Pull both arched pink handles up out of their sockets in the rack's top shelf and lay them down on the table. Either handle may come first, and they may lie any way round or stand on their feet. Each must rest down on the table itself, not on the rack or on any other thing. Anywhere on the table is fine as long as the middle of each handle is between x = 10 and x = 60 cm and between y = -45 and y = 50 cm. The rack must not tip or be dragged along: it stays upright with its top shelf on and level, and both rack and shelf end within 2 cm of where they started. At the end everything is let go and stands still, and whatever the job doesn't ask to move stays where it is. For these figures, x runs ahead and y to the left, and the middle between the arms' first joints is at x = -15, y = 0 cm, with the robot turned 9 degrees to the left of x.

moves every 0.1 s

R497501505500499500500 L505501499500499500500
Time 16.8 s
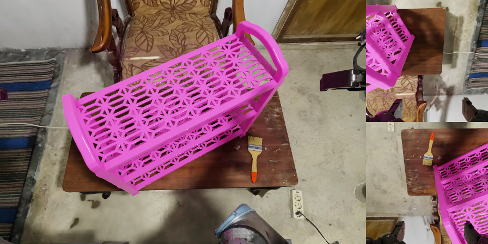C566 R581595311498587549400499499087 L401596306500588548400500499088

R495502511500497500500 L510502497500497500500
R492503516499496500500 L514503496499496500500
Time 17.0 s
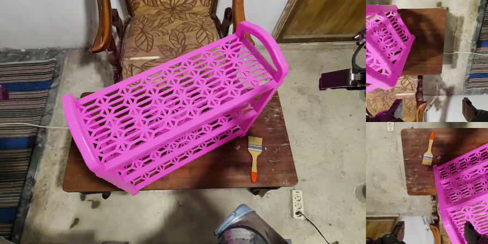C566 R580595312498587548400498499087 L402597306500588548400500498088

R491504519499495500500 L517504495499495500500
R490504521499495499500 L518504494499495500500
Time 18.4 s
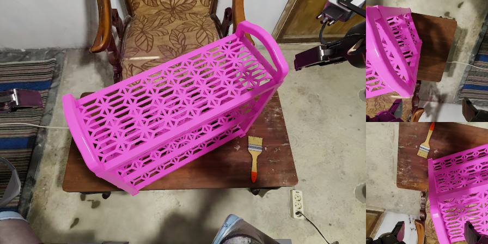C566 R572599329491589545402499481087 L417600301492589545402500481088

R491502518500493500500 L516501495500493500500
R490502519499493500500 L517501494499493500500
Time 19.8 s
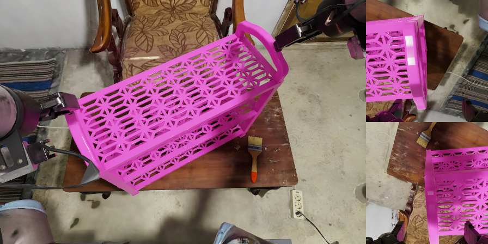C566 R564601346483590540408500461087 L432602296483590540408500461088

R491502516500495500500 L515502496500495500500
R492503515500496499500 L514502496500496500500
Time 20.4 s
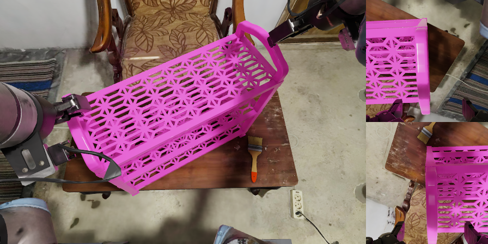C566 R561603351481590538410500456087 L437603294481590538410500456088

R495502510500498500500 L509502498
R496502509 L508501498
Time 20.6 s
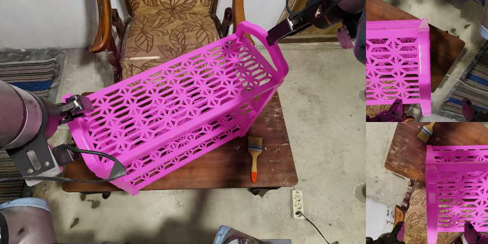C566 R561603353481590538411500455087 L438603294480590538411500455088

R496502508500498500500 L506502499
R497502507 L505502499
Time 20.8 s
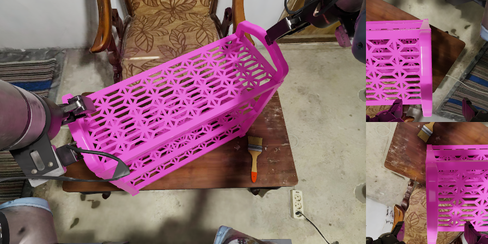C566 R560603353480590538411500454087 L439603294480590538411500454088

R497503506 L504503500
R497503505 L503503500
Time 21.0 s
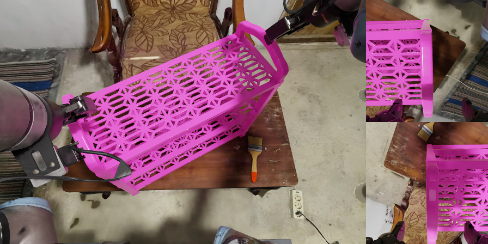C566 R560604354480590538411500454087 L439603294480590538411500454088

R497503505 L503504500500499500500
R498502505 L503503500
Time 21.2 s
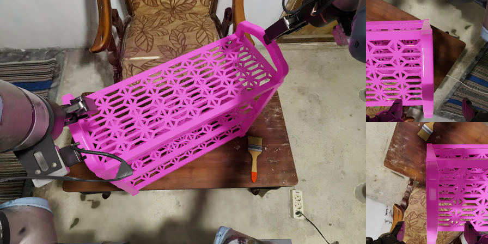C566 R560604355480590538411500454087 L439604294480590538411500454088

R498502504 L503503500
R498502504 L503503501
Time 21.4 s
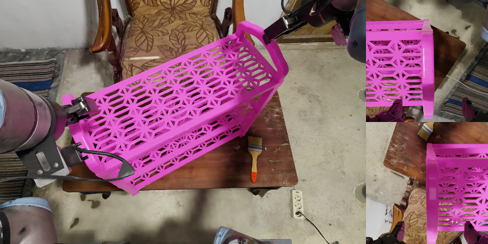C566 R559604355480590538411500454087 L440604294480590538411500454088

R498502504 L503503501
R499502504 L502503501
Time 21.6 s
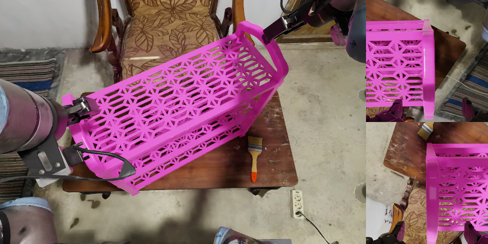C566 R559605355480590538411500454087 L440604294480590538412500453088

R499502504 L502503500
R499502503500499499500 L502503500
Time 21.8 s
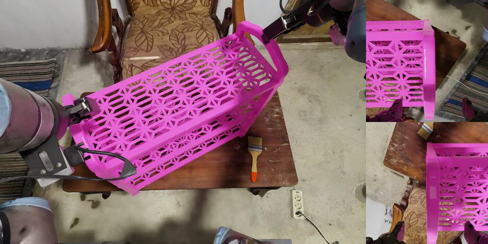C566 R559605356480590538411500454087 L440605294480590538412500453088

R498502503 L502503500
R498502503 L502503500
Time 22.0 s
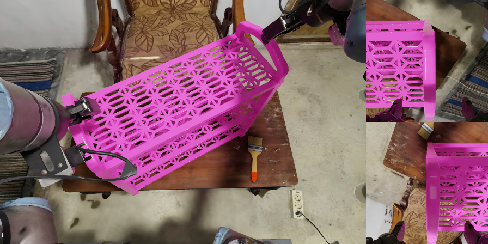C566 R559605356480590538412500453087 L440605294480590538412500453088

R498502504 L503503500
R499501503 L502502500
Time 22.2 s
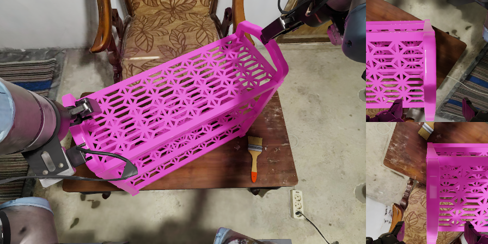C566 R559606356480591538412500453087 L440605294480590538412500453088

R499501503 L502502500
hold
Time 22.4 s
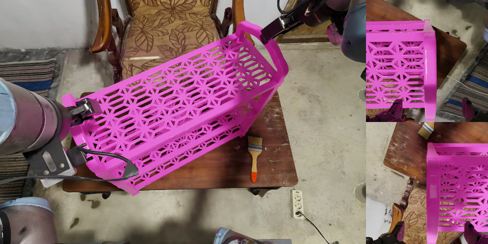C566 R558606357480591537412500453087 L441606294480590538412500453088

hold
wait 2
R499504503500500500483 L499505503499499500482
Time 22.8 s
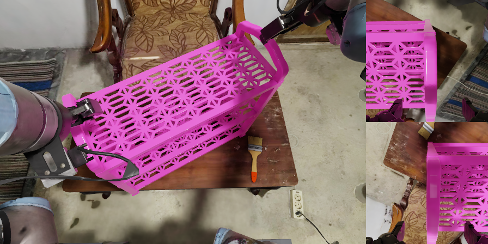C566 R558606357480591538412500453087 L441606294480590538412500453088

R497510506500500500483 L498510506499499500482
R496514508500500500483 L496514509499499500482
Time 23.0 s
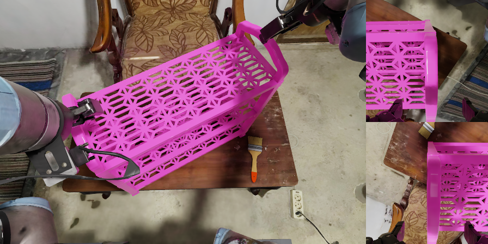C566 R558606358480590538412501453082 L441607294480591537412500453084

R496516508 L495515509
R495519508499500500474 L494517509500500500471
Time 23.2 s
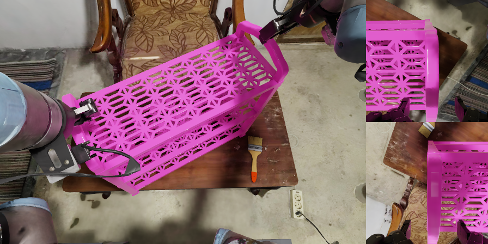C566 R558608359480590538412501453070 L440608295480591537412500453069

R495520508499500500481 L494518509500500500481
R495521508499500500481 L494519509500500500481
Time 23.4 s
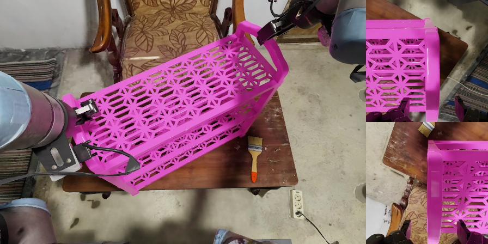C566 R557610360480591538412500453065 L440611297480591537412500453066

R495519507500500501481 L494517508500500500481
R496517506500500501480 L495514507500500500477
